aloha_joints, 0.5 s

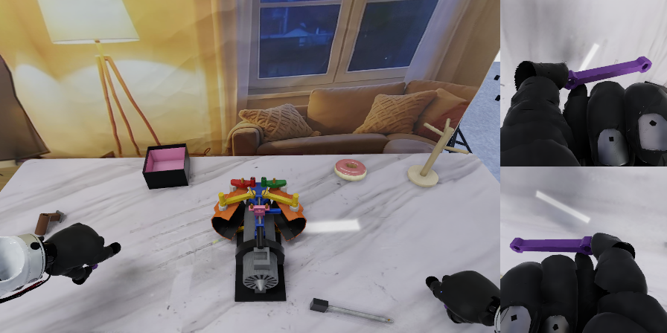R joints -89 4 33 -108 -29 10 -16, 326 -412 67, 1 -1 -100, -99 11 -1, 12, tips -50 -118 188, -39 -137 194, -50 -116 104, -25 -109 113, -14 -106 108. L joints 114 -39 -101 -117 64 -36 -29, 375 316 136, 0 -3 -100, 95 -32 1, 12, tips -15 125 205, -5 134 201, -23 116 122, -2 109 119, 11 106 111. Camera 88 -19 703, 71 2 -70, 1 -100 -2
[1.988, -0.682, -1.756, -2.034, 1.124, -0.624, -0.510, 0.13, -0.015, 0.125, 0.205, -0.005, 0.134, 0.201, -0.023, 0.116, 0.122, -0.002, 0.109, 0.119, 0.011, 0.106, 0.111, -1.552, 0.071, 0.575, -1.883, -0.507, 0.166, -0.278, 0.12, -0.050, -0.118, 0.188, -0.039, -0.137, 0.194, -0.050, -0.116, 0.104, -0.025, -0.109, 0.113, -0.014, -0.106, 0.108]

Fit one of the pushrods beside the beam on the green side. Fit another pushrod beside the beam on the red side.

[1.751, -0.685, -1.554, -2.078, 1.061, -0.585, -0.678, 0.00, -0.015, 0.125, 0.205, -0.005, 0.134, 0.201, -0.023, 0.116, 0.122, -0.002, 0.109, 0.119, 0.011, 0.106, 0.111, -1.548, 0.072, 0.576, -1.884, -0.507, 0.170, -0.284, 0.00, -0.050, -0.118, 0.188, -0.039, -0.137, 0.194, -0.050, -0.116, 0.104, -0.025, -0.109, 0.113, -0.014, -0.106, 0.108]
